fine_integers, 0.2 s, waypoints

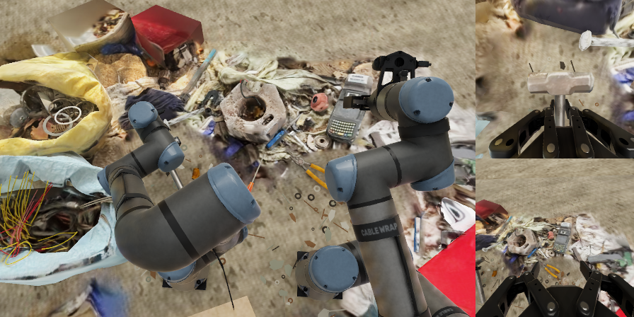R 374 -266 420, 48 0 -88, -1 -100 0, 88. L 348 314 54, -1 0 -100, 54 -84 0, 26. Camera -105 10 1211, 37 5 -93, 6 -100 -2
37444,-26593,42029,-30399,109,-7795,8759,34777,31440,5370,-30146,-8804,127,2643

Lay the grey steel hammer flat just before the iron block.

37444,-26593,42028,-30399,109,-7795,8760,34875,30712,8595,-30135,-8794,12,4
